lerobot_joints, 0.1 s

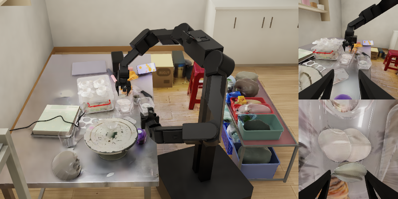R joints -44 61 74 -79 -29 46 36, 366 -395 48, 10 5 -99, 98 -19 9, 59. L joints 35 -42 -59 83 34 -54 25, 366 77 211, -1 -100 3, -100 1 0, 42. Camera 835 1418 1278, -29 -77 -56, -94 35 0
{"right_j1.pos": -44.0, "right_j2.pos": 60.7, "right_j3.pos": 74.3, "right_j4.pos": -79.2, "right_j5.pos": -29.0, "right_j6.pos": 45.5, "right_j7.pos": 36.4, "right_grip.pos": 59, "left_j1.pos": 35.5, "left_j2.pos": -41.8, "left_j3.pos": -58.6, "left_j4.pos": 82.5, "left_j5.pos": 33.7, "left_j6.pos": -53.9, "left_j7.pos": 25.2, "left_grip.pos": 42}

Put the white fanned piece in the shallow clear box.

{"right_j1.pos": -42.3, "right_j2.pos": 59.6, "right_j3.pos": 73.4, "right_j4.pos": -77.0, "right_j5.pos": -27.3, "right_j6.pos": 45.3, "right_j7.pos": 34.8, "right_grip.pos": 54, "left_j1.pos": 35.5, "left_j2.pos": -41.8, "left_j3.pos": -58.6, "left_j4.pos": 82.5, "left_j5.pos": 33.7, "left_j6.pos": -53.9, "left_j7.pos": 25.2, "left_grip.pos": 43}
